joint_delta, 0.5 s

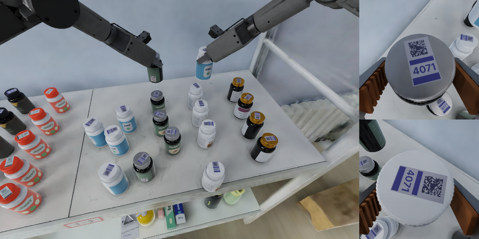R joints 33 86 -32 116 63 -26, 662 -76 195, 44 56 -71, 78 -62 0, 50. L joints -37 82 -54 -103 59 -3, 666 85 178, 50 -51 -70, -71 -71 1, 49. Base. Head 0 49. Camera 185 1 453, 66 0 -75, 1 -100 0

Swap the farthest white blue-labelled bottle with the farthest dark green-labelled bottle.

R500500500500500500487 L513555547524486485489 B500500500
